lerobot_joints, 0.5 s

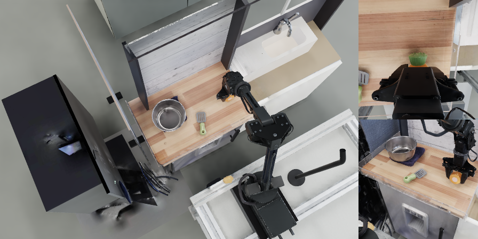R joints -13 21 17 2 50 -11, 326 -78 30, 1 -2 -100, -4 -100 2, 34. Camera 35 267 1152, 25 -13 -96, -47 -89 0
{"j1.pos": -12.6, "j2.pos": 21.3, "j3.pos": 16.7, "j4.pos": 1.7, "j5.pos": 49.8, "j6.pos": -11.4, "grip.pos": 68}

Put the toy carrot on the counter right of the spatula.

{"j1.pos": -12.6, "j2.pos": 21.1, "j3.pos": 17.0, "j4.pos": 1.9, "j5.pos": 49.8, "j6.pos": -11.5, "grip.pos": 100}
